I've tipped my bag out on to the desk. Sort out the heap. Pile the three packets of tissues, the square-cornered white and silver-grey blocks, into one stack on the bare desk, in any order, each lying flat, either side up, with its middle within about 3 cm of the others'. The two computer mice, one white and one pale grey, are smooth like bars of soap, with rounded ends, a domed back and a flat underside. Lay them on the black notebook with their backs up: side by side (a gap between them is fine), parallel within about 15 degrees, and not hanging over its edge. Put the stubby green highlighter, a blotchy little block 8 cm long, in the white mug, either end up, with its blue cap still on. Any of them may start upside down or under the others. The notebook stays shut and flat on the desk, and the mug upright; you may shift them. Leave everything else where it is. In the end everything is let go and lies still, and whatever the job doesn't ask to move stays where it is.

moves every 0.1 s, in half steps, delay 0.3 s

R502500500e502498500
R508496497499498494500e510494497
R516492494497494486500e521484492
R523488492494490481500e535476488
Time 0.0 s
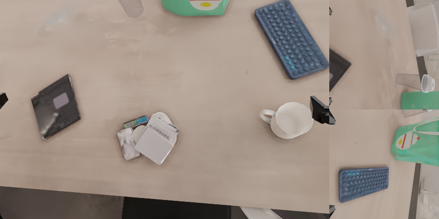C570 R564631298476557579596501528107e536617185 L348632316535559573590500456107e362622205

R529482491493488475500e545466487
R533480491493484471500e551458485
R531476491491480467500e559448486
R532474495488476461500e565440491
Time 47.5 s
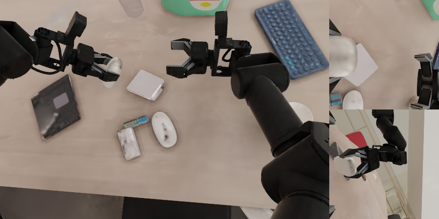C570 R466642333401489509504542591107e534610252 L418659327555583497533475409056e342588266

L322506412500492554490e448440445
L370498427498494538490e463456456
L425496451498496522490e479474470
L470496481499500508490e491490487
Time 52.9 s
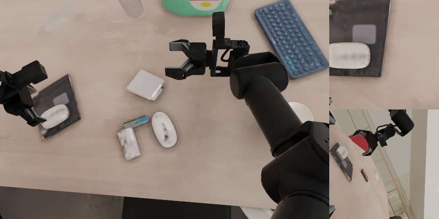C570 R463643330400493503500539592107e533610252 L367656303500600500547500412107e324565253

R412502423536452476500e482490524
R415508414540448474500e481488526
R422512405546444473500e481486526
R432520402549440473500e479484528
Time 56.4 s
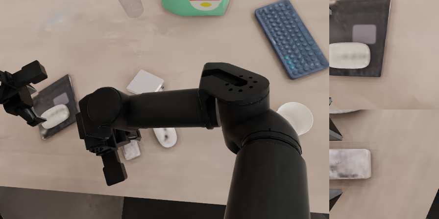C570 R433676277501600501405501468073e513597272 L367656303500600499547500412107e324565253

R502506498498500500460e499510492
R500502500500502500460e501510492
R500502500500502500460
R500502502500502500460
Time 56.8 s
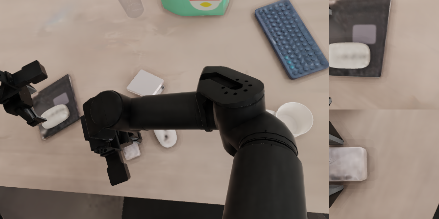C570 R433679276501600501406501467047e512598272 L367656303500600499547500412107e324565253

R502502502500502500460
R500488502
R502474500
R498442498
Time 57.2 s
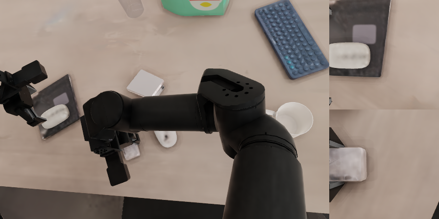C570 R433679276501600501405501467047e512599271 L367656303500600499547500412107e324565253

R496416502
R494442505
R496478504
hold
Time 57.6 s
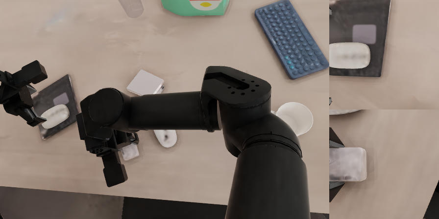C570 R433669276501600500405501468047e514598272 L367656303500600499547500412107e324565253

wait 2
R501492534500514500490e500496502
R510476616502550498490e501492506
R535456702504592496490e501486510
R566440728498612496490e501482512
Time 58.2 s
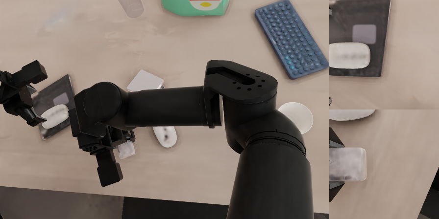C570 R433666278501600500404501471047e515595273 L367656303500600499547500412107e324565253

R582442693490604501490e503482510
R565462620490572503490e503488506
R529484547496530502490e502496502
R505496508498506500490
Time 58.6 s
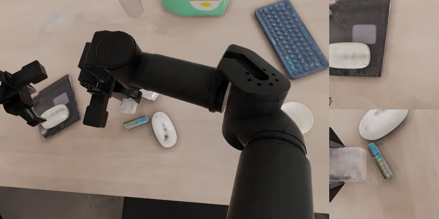C570 R444657318503600497408504539047e515593274 L367656303500600499547500412107e324565253

hold
hold
hold
hold
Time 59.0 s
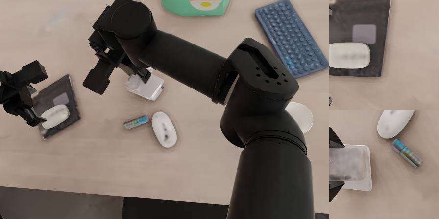C570 R448654324502600494414505551047e515592275 L367656303500600499547500412107e324565253

R498518500
R498536500500502502490
R500546498
R502546496e496496502
R500540496e497492506
R504532502
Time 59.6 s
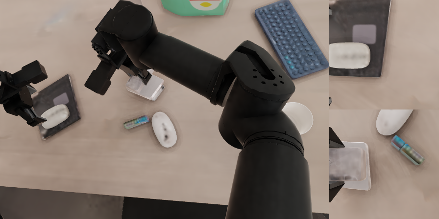C570 R448660324500600494415503552047e514593275 L367656303500600499547500412107e324565253

R502526502
R502520500
R502512498498500500517
R500506498498500500517
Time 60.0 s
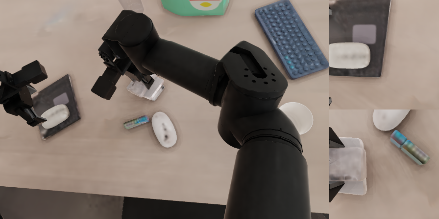C570 R448666324500600494415504552047e513593275 L367656303500600499547500412107e324565253

R498504500500500500515
R498502500500500500505
hold
hold
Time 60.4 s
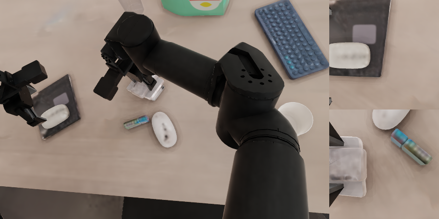C570 R448668324501600493415504552062e512593275 L367656303500600499547500412107e324565253

hold
R500478498
R500454498
R498440502502500502510
R499440506502500502510e522466516
R500444504500500502540e518462518
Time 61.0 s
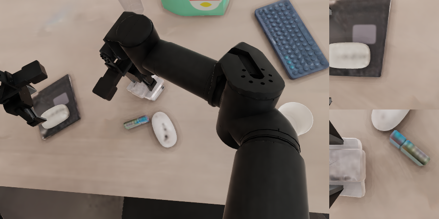C570 R448664323501600493415505552063e514592275 L367656303500600499547500412107e324565253

R503446508504498498537
R502468504502500498526
R500488500500500500509
hold
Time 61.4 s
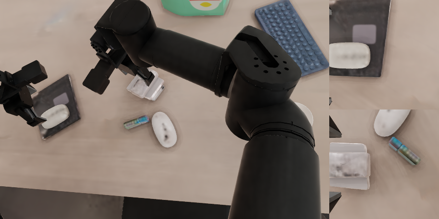C570 R448653324501600493415504552099e516588277 L367656303500600499547500412107e324565253

hold
hold
hold
R495504490497506508500e510508495
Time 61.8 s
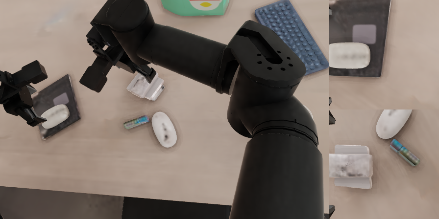C570 R448652323501600493415504552107e519588277 L367656303500600499547500412107e324565253

R484514463485520526500e532528479
R477526434468540545500e556552454
R484528419460556556500e577568430
R502524417455568555500e587570411
R522518421454570545500e588560400
R535516430459562530500e576544402
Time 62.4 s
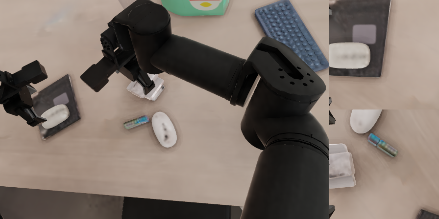C570 R443655313468593479432493573107e527594269 L367656303500600499547500412107e324565253

R538514442466550518500e560528417
R528510461479530510500e537514446
R512506483492512503500e516506476
R502502496
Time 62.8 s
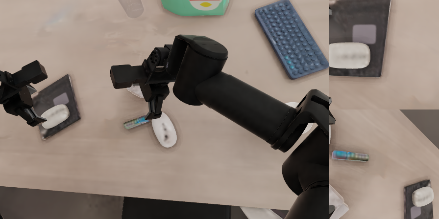C570 R449658299437574477472506596107e542603254 L367656303500600499547500412107e324565253

hold
hold
hold
R496510498502498502476
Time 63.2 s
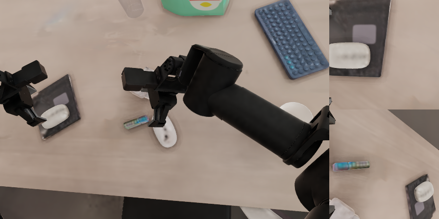C570 R451658297435573478477509597107e545605249 L367656303500600499547500412107e324565253

R492520497502498502476
R492528497502500502460
R491530495502500502472
R489538493500498500461
